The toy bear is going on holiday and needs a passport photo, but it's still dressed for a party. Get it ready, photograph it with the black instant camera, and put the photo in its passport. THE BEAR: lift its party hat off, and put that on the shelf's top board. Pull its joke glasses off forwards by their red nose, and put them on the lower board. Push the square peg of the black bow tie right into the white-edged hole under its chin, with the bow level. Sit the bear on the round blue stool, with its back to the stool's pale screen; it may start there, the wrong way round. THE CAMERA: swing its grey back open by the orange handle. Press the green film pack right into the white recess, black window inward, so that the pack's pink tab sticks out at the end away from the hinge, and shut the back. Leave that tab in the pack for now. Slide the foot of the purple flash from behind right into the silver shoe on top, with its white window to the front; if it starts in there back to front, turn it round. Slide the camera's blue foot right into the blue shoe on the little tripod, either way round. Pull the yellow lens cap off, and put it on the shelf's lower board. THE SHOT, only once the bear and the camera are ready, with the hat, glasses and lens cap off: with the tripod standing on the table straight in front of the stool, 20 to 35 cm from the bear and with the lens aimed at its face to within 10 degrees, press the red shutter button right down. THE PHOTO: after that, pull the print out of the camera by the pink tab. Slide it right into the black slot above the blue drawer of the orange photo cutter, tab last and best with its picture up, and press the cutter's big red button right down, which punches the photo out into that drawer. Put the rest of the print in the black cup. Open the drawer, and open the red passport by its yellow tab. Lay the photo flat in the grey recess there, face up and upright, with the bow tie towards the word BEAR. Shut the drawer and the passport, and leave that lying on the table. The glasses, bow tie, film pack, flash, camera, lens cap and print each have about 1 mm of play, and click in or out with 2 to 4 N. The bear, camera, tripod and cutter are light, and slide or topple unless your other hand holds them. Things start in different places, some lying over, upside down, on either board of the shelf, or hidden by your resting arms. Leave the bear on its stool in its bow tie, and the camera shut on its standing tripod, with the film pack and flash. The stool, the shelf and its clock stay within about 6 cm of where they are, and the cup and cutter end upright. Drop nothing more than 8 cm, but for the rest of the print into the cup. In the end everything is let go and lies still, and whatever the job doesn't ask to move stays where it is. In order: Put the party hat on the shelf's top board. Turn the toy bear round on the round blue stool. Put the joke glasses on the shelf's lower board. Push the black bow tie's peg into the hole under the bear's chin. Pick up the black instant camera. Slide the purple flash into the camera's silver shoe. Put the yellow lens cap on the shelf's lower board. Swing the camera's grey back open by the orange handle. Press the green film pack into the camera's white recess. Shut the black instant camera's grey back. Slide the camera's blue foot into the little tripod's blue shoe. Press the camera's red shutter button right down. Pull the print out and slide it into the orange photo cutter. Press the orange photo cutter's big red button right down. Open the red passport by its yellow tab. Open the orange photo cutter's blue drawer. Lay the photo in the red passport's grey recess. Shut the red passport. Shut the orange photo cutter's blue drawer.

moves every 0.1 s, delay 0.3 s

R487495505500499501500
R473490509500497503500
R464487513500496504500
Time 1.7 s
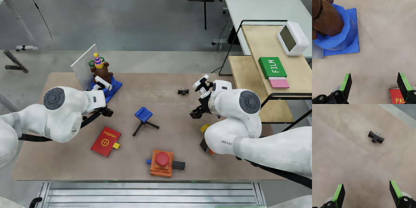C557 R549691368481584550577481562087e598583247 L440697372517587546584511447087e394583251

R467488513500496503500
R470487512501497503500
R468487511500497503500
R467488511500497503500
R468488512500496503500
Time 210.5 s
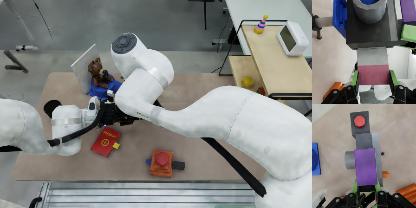C557 R488667368512597523587500451031e567592270 L485678348600500508500400500058e400586270

L488500480
L491499486
L494499491
L495500492
L494500489
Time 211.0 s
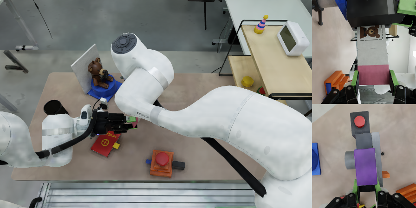C557 R488667368512597523587500451031e567592270 L481678340600500509500400500058e397584262

L494499490
L495499492
L495500493
L495500492
L495500493
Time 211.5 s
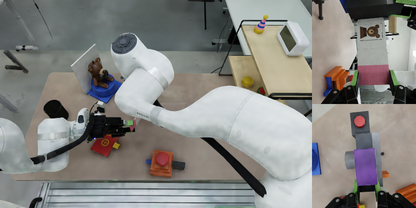C557 R488667368512597523587500451031e567592270 L479678336600500508500400500058e395584259

L497499495
L498499498
hold
hold
hold
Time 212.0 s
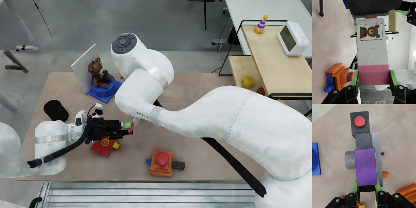C557 R488667368512597523587500451031e567592270 L477678334600500508500400500058e395584257

R500501500500500500540 L497505496506504503490
R500501500500500500540 L495510494512508506490
R500501500500500500540 L494513494514509508490
R500500500500500500538 L495513495514509507490
R500499500500500500530 L496513493513509507490
R499498500500500500521 L495513495513509507490
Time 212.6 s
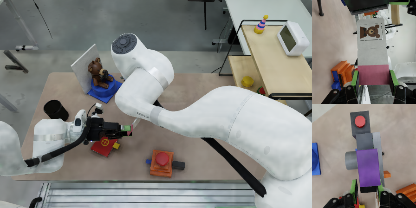C557 R488667368513597523587500451048e567592270 L476681332600506500506401485058e395584258

R497483497500500500512 L495513495514509508490
R496470493 L496513494514509508490
R500472485496500501500 L496512494514509508490
R504486480493501502500 L496512494514509507490
R509507476489501505500 L495511494513509507490
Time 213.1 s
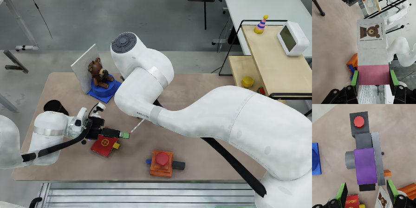C557 R487662367512597523587500451078e568591269 L473687329597521487514410458058e395584259

R512516473487500506500 L496511494512508507490
R511514478489500505500 L498507496508505505490
R509513480490501505500 L498507495508505504490
R508515474488501506500 L496511494511507505490
R510514477489501506500 L497509496509506505490
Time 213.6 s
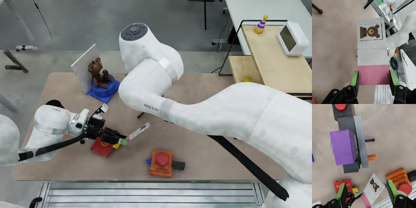C557 R492663356506600505587498450078e574588268 L471692326592535480516423438058e395584258

R511512479490501507500 L498507496509506505490
R510515475489501507500 L497509495511507506490
R509515478490501506500 L497508496508505505490
R509513480491502507500 L498508495508505505490
R509513475489502508500 L496510494511507505490
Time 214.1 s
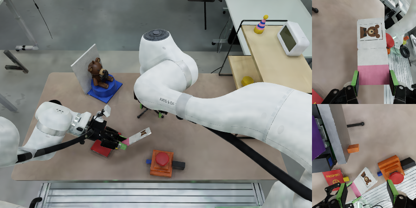C557 R496670344495599486586497449078e582586266 L469697324585547477513438423058e395584255

R510514477490502507500 L498508495509505505490
R510514480491503507500 L497507495509505505490
R509514475489503508500 L496510495511507506490
R509514478491502507500 L497508496509506505490
R510513480492503508500 L498508495509505504490
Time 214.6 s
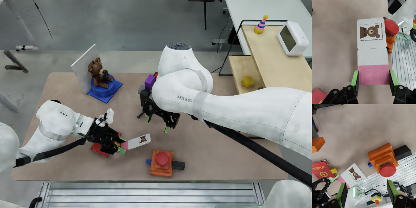C557 R501677333483594470584498446078e590584264 L467701322579557477509452413058e395584251

R508513475490504509500 L496509495511507505490
R509513478491503508500 L497508495508505505490
R510513483493503507500 L498506496507504504490
R505508483493503506500 L497507497508505504490
R507510482493503506500 L498507496507505504490
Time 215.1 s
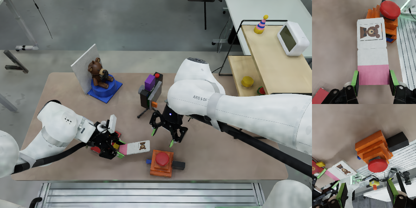C557 R507686321469584456581499441078e597584262 L466705320571567480502469405058e395584246

R506508488495503505500 L499505497506503503490
R502503492497502503500 L499503499503502502490
R500501497 L498506496506504504490
L497507496509506505490
R498498500 L497508495509505505490
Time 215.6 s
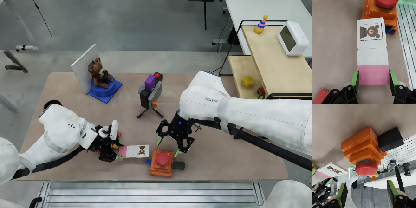C557 R510690314460577450578500438078e601583261 L465708319566573483497480402058e394584243

R499498500 L498504496505502502490
L499504498505503502490
L499505498507504503490
L498507496508505504490
L498506496507504503490
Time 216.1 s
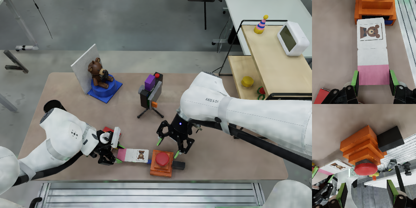C557 R510689314460577450578500438078e601583261 L463711317561578487490492401058e394585239

L499503498503502502490
hold
hold
hold
hold
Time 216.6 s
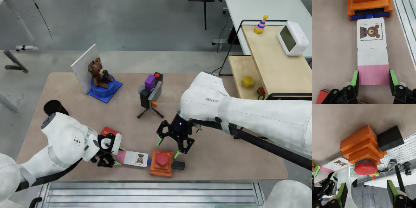C557 R510689314460577450578500438078e601583261 L462713316556582491484500401058e393585237

R496507496
R493513492
R494513494
R495511496
R496507497
R495509495
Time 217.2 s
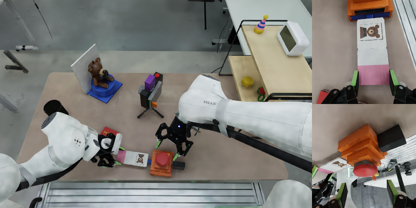C557 R508693311460577450578500438078e600584261 L462713316556582491484500401058e393585237

R496507497
R497505499
R498505499
R497508497
R496508496
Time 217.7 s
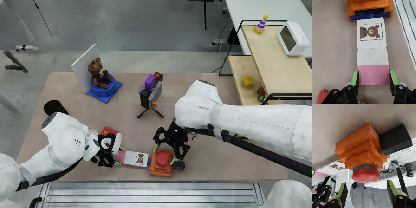C557 R506695310460576450578500438078e598584262 L462713316556582491484500401058e394585237

R496506497
R498503500
R499502501
hold
hold
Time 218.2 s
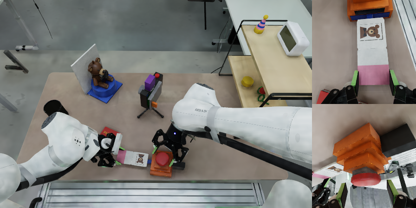C557 R505698308460576450578500438078e597584262 L462713316556582491484500401058e394585237

hold
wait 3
R500500500500500500460
R501500500500500500460
R500500500500500500460
R500500500500500500460
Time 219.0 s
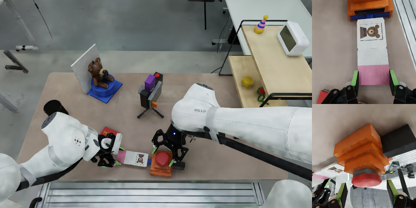C557 R505698308460577450578500438075e596584262 L462713316556582491484500401058e394585237

R500500500500500500460
R500500500500500500460
R500500500500500500460
hold
hold
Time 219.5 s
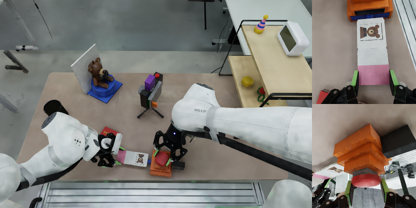C557 R505698308460577450578500438056e596584262 L462713316556582491484500401058e394585238

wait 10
L506500499
L512500498500500499490
L513500499
L509501500
L508500499
L511500498
L518500498
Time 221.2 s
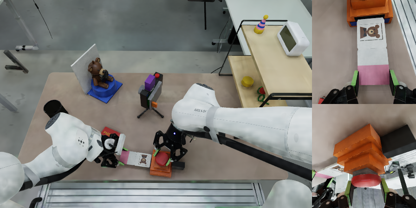C557 R505698308460577450578500438056e596584262 L466713316557582490484499401058e394585239

L523500498
L526500496
L522500496
L514500497
L512500498
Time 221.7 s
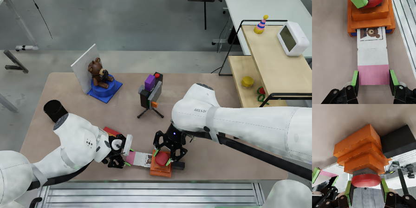C557 R505698308460577450578500438056e596584262 L475713314557582490484500401058e396584242

L511500498
L512500497
L510500498
L507500498
L507500498
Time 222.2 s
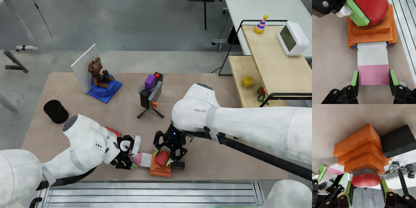C557 R505698308460577450578500438056e596584262 L482713313557582490484500401058e398584245

L508500498
L509500498
L507500498
L503500499
L502500499
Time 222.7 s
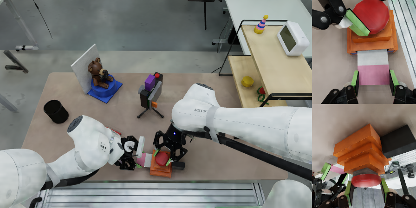C557 R505698308460577450578500438056e596584262 L485713313557582490484500401058e399584246

L502500499
L502500499
L502500499
L502500499
L502500499
L502500499
L502499499
L501499499
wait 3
R500503500
R500505500
R500508500
R500509500
R499510500
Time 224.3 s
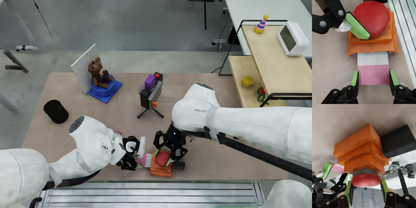C557 R505699308460577450578500438056e596584262 L486713313557582491484500401058e400584247

R499509500
R499506500
R499506500
R499506500
R499506500
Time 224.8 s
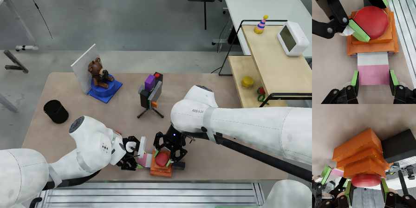C557 R505701308460576450578500438056e595584263 L486713313557582491484500401058e400584247

R499506500
R499506500
R499506500
R499506500
R499506500
R499506500
R499506500
R499506500
R499506500
R499502500
R500497500
R500493500
R500489500
R500493500
hold
L496500500
L491499501
L480500503
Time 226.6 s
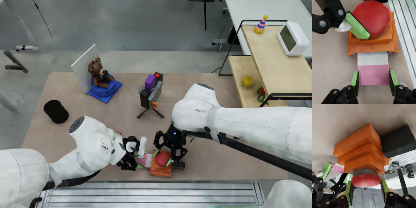C557 R505698308460577450578500438056e597584262 L486713313557582491484500401058e399584247

L470501504
R503502500 L464502505
L469501503
L475501503
L484502502
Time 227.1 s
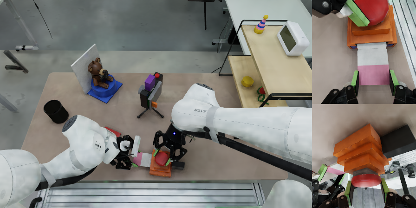C557 R505698308460577450578500437056e596584262 L477713314557581491485500401058e397584244

L485502502
L485502501
L483502501
L486502501
L488502502
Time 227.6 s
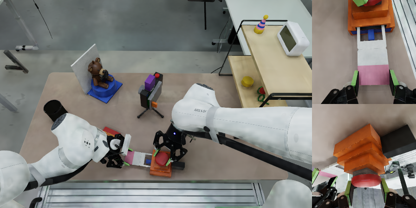C557 R505698308460577450578500438056e596584262 L470713315557581491484500401058e394584241

L488502502
L487501502
L488501502
L491501501
L494502500
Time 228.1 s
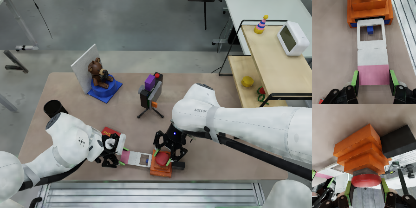C557 R505698308460577450578500438056e596584262 L466713316557581490484500401058e393585239

L495502500
L495502501
L495502501
L496501501
hold
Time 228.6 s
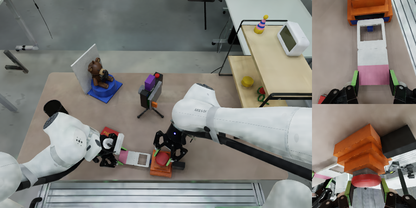C557 R505698308460577450578500438056e596584262 L465713316557581490484499401058e393585239

hold
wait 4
L489494507500499504490
L477487514500499507490
L471481518500499508490
L482487510500500505490
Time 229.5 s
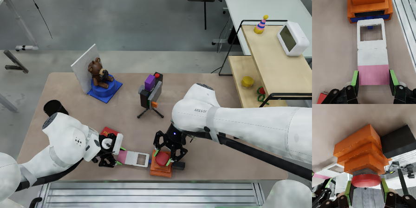C557 R505698308460577450578500438056e596584262 L462713317556583491485500401058e393585237

L483490510500500506490
L479488512500499507490
L471482517500499509490
L482487510500500505490
L483489510500500505490
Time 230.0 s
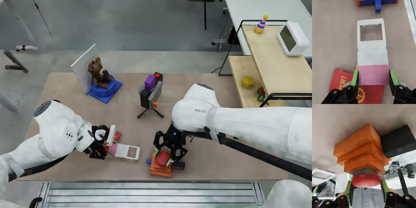C557 R505698308460577450578500438056e596584262 L450706325545589493487499401058e393586232

L479488513500499507490
L471482517500499509490
L483487510499500506490
L483490509500500506490
L478489513500499508490
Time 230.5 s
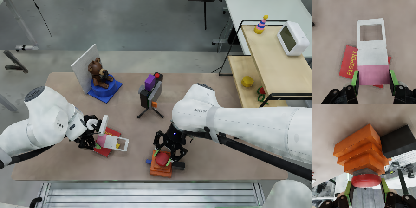C557 R505698308460577450578500438056e596584262 L438698333533594495488499401058e395587229

L471483518500499510490
L483488510499500506490
L484490510500499507490
L478489513501499509490
L470483518501499512490
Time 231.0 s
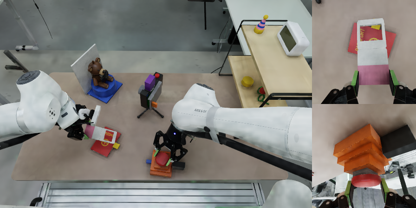C557 R505698308460577450578500438056e596584262 L427692339521598495489498401058e398587230

L483489510499500507490
L484491510499500507490
L478489513500499509490
L470483517500498511490
L484489511500499507490
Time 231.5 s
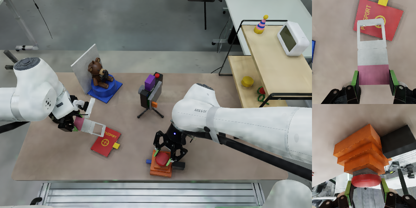C557 R505698308460577450578500438056e596584262 L416686345507600497491498400058e400586233

L485491510500500507490
L478489513500500509490
L470483518500499511490
L483490512500499507490
L485491510500499507490
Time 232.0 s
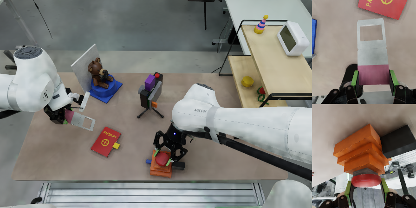C557 R505698308460577450578500438056e596584262 L404679352490599499493498400058e401585236

L479488512500499509490
L470483517500499512490
L484490512500500507490
L485492510500499508490
L478488511501499511490
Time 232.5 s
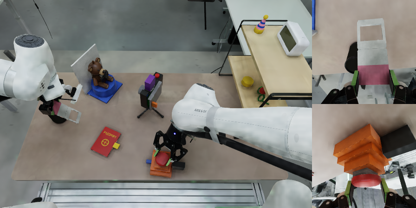C557 R505698308460577450578500438056e596584262 L391672359473596499495498400058e402585241

L474486514500499512490
L477489514500499511490
L478490512500499512490
L481491511501499511490
L491495506500499507490
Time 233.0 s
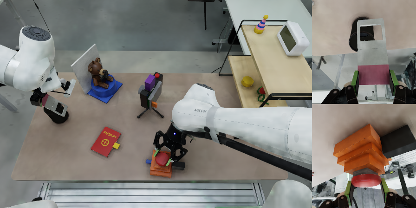C557 R505698308460577450578500438056e596584262 L379667365457590500497498400058e403584247

L492496505500499505490
L491496505500499506490
L490496506500500506490
L493498505500500505490
L496497504500500504490
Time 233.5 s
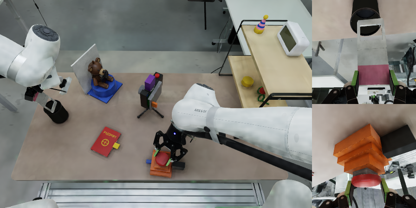C557 R505698308460577450578500438056e596584262 L372663368444583500499500400058e403584251

L496497503500500503490
L495498504500499503490
L494498504500499503490
L497499504
L501500502
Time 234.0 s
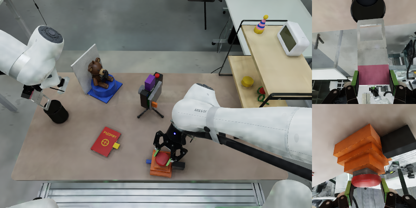C557 R505698308460577450578500438056e596584262 L368661370438578500499500400058e403584252

hold
hold
hold
hold
hold
hold
